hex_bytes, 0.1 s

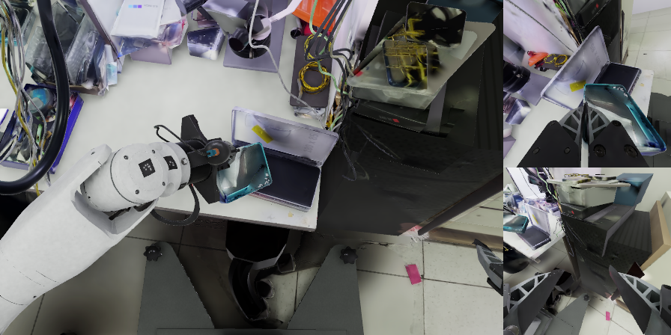R 407 660 135, -30 58 75, 93 2 36, 82. L -31 686 298, 55 69 47, 30 36 -88, 2. Camera 800, 0 93 36, 100 0 0

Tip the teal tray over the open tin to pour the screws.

80080080080080080000080C7F68028097F880FFFF
